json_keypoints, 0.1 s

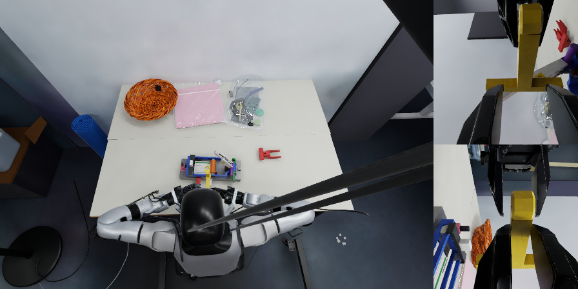R 179 -9 169, 30 95 0, -2 1 100, 14. L 196 40 172, 36 -93 -1, -1 1 -100, 31. Camera -104 -33 1046, 49 -1 -87, -5 -100 -2
{"right": {"points": [142.8, -123.1, 169.1, 179.4, -8.9, 152.1, 178.8, -8.6, 185.7]}, "left": {"points": [153.1, 151.7, 173.1, 195.8, 39.8, 146.5, 196.1, 39.4, 197.6]}}

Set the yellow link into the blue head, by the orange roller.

{"right": {"points": [143.2, -122.9, 169.4, 179.7, -8.6, 159.4, 179.3, -8.5, 179.4]}, "left": {"points": [154.7, 145.7, 171.7, 198.1, 33.9, 146.0, 198.1, 33.7, 196.5]}}
